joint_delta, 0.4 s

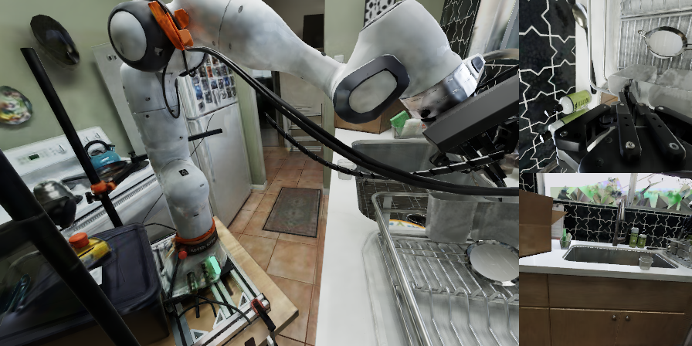R joints 0 -1 -49 -123 0 160 -90, 518 442 194, 47 41 -78, -59 -52 -62, 8. Camera 572 -78 410, -77 46 -44, 56 82 -13

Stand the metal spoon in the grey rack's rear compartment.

R500495500493498500500492
